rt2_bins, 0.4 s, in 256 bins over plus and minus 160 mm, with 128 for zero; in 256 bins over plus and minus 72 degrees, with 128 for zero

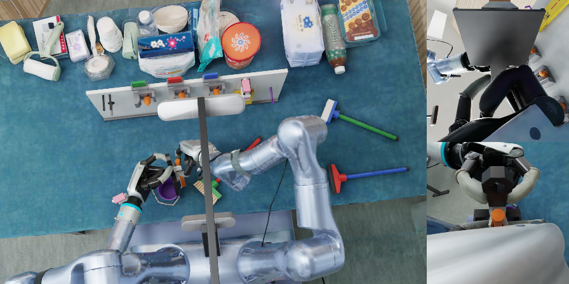R 261 71 138, -48 64 -60, 85 17 -50, 9, tips -7 96 111, -23 113 142, -32 79 99, -43 85 79, -59 88 69. L 276 93 173, 44 -79 42, 84 20 -51, 19, tips 13 95 116, 34 119 142, 27 81 76, 46 85 70, 60 86 57. Camera -5 -4 1591, 23 -2 -97, -8 -100 0

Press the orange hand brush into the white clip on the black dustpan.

0 127 132 128 128 128 128 255 128 128 128 128 128 128 128 128 128 128 128 128 128 128 128 128 129 128 128 128 128 255 128 128 128 128 128 128 128 128 128 128 128 128 128 128 128
